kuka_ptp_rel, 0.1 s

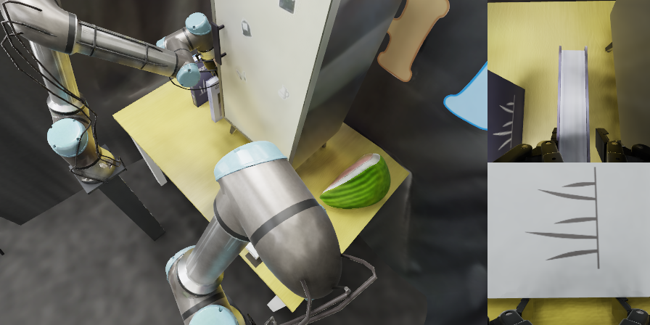R joints 75 -64 142 -165 -81 75, 391 -300 17, 0 17 -99, 100 0 0, 87. L joints 70 -74 110 -139 -85 161, 609 321 225, 24 0 -97, -1 -100 0, 43. Camera 63 -415 1064, 35 38 -86, 73 -68 0

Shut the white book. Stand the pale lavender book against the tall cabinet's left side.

R: PTP_REL {A1 2.93, A2 0.41, A3 -1.20, A4 0.68, A5 0.26, A6 0.82}
R: GRIP(87.3)
L: PTP_REL {A1 0.00, A2 -1.15, A3 -1.03, A4 2.23, A5 -0.01, A6 -0.07}
L: GRIP(42.9)
